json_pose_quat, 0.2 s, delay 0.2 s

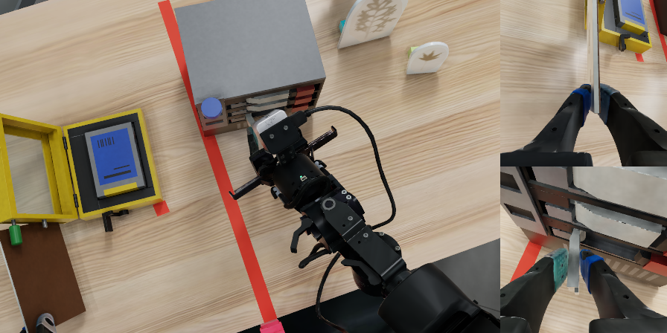R 346 -88 63, 84 19 -50, 22 -98 0, 8. L 192 261 89, 79 -33 -52, -10 -90 42, 4. Camera 137 -2 817, 21 -8 -98, -35 -94 0
{"right": {"position": [0.346, -0.088, 0.063], "rotation": [0.053, -0.861, -0.098, -0.496], "gripper": 0.008}, "left": {"position": [0.192, 0.261, 0.089], "rotation": [0.214, 0.872, 0.051, 0.438], "gripper": 0.004}}

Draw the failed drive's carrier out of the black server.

{"right": {"position": [0.340, -0.086, 0.063], "gripper": 0.000}, "left": {"position": [0.194, 0.261, 0.088], "rotation": [0.215, 0.872, 0.052, 0.437], "gripper": 0.000}}
